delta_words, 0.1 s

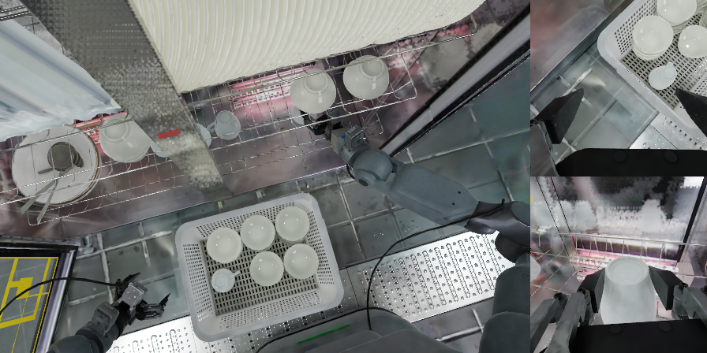R 125 994 455, -52 34 79, 83 0 55, 52. L -301 1016 -69, 28 85 45, 85 -1 -52, 100. Camera 1318, 0 98 22, 100 0 0

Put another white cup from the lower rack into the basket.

R down 1 tipaway 0 close 41 L right 0 tipaway 0 open 1
